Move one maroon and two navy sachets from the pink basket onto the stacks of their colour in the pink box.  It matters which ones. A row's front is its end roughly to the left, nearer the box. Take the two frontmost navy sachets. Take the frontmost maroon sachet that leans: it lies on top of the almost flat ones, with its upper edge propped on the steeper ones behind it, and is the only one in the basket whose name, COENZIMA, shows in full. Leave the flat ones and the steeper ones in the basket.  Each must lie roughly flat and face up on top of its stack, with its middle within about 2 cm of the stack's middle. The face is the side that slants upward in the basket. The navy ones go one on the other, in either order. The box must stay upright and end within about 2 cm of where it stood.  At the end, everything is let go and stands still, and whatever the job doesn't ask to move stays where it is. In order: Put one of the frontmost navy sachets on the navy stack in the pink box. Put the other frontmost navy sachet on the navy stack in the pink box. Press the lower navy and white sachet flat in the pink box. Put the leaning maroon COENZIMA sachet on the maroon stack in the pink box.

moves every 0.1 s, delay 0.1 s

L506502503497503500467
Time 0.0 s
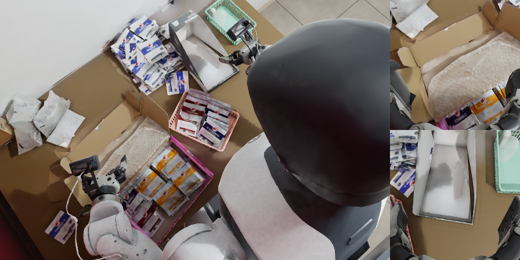C575 R529733390441558557571503570121e615727301 L429725287471555579594500534120e505716191

L512505506494507499467
L526509514489515499479
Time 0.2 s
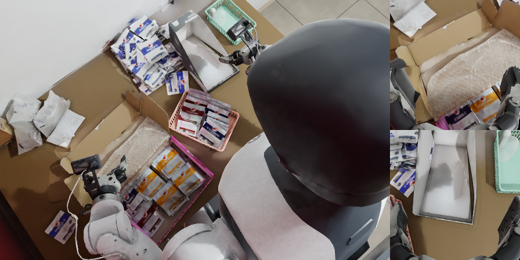C575 R529733390441558557571503570121e615727301 L431726287474557578595500532101e503715190

L536514518484521499500
L544516522480525498500
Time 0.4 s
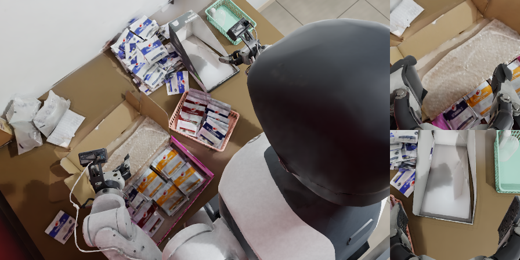C575 R529733390441558557571503570121e615727301 L437729290484565574598501520088e497715190

L546517523479526498500e425484506
L550517525482526500500e428481512
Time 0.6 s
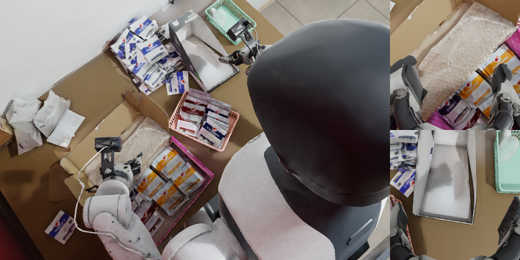C575 R529733390441558557571503570121e615727301 L447732294498575566600500502088e485713191

L553521522482525501500
L558521524488521501500
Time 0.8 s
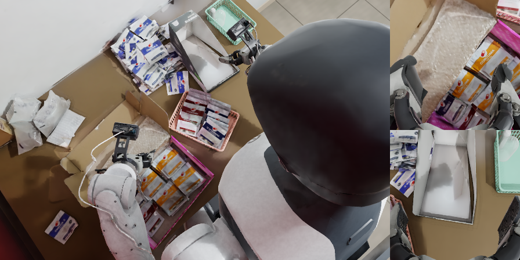C575 R529733390441558557571503570121e615727301 L460738299511585551598499480088e471711196

L558519525495517502500e480501529
L562521523496515502500e486502527
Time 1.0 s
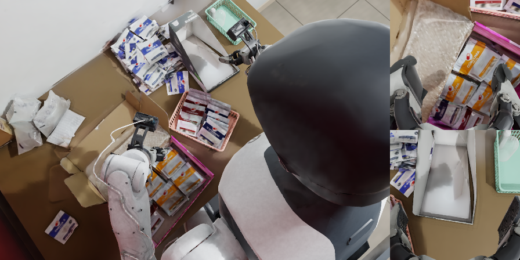C575 R529733390441558557571503570121e615727301 L468740303515587547596499471088e467711201

L559522520495515503500
L561521522497514503500
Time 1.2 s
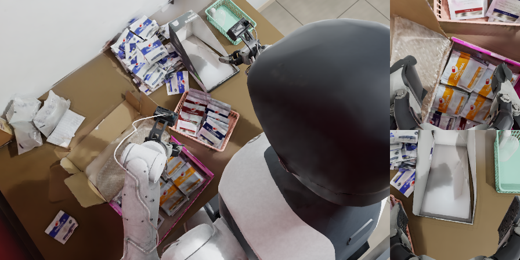C575 R529733390441558557571503570121e615727301 L480745307517589542592500462088e465712206

L560521524499513504500e504509537
L560521524502512506500e503507534
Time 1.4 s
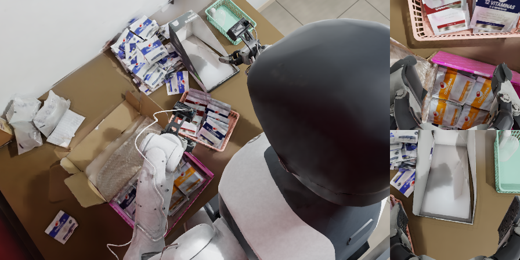C575 R529733390441558557571503570121e615727301 L492749312519590539589502454088e467714214

L556521525504511508500
L551518520503509506500
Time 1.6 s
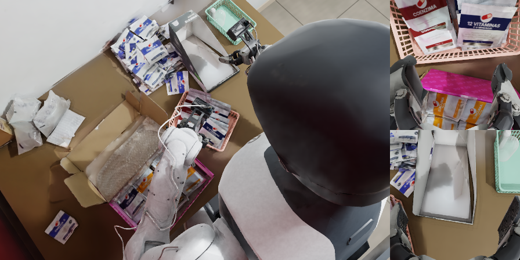C575 R529733390441558557571503570121e615727301 L506755319516590540583510446088e469717222

L542515516503507505500
L527510511502504503500e503501518
